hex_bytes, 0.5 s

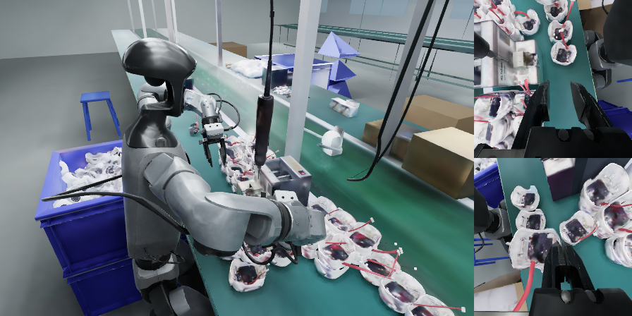R 85 472 454, -20 79 58, 98 16 11, 3. L -58 418 704, 20 82 -54, -97 7 -25, 31. Camera 583, 0 50 87, 100 0 0

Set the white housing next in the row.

6B38217588038017AAFFF6DA7E1726828774727986
